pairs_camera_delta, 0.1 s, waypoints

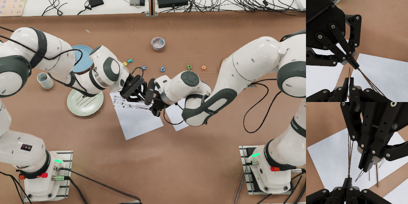R -4 35 1158, -42 34 84, 17 -88 44, 3. L -37 -7 1160, 58 60 55, -71 71 -3, 7. Camera 1154, -1 -44 -90

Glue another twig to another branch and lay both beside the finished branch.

R: position x=+5 y=+36 z=+49 rotation rx=+0.1 ry=-0.4 rz=-0.6 grip=-3 | L: position x=-4 y=+47 z=+61 rotation rx=-2.8 ry=-4.3 rz=+1.4 grip=-7
